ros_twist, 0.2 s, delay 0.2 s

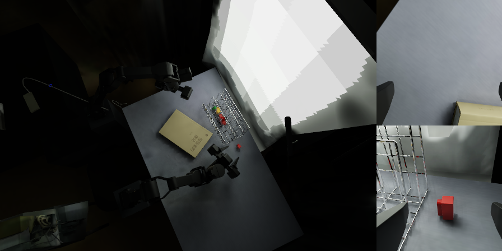R 557 -260 76, 91 27 -32, 27 -96 -5, 68. L 430 145 94, 12 -1 -99, 64 -77 8, 85. Camera 293 -323 1193, 11 24 -96, 91 -42 -1

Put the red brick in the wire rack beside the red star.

right_twist: {linear: {x: 0.034, y: 0.009, z: -0.040}, angular: {x: -0.01, y: -0.13, z: 0.03}}
right_gripper: {position: 0.057}
left_twist: {linear: {x: 0.000, y: 0.000, z: 0.000}, angular: {x: 0.00, y: 0.00, z: 0.00}}
left_gripper: {position: 0.086}
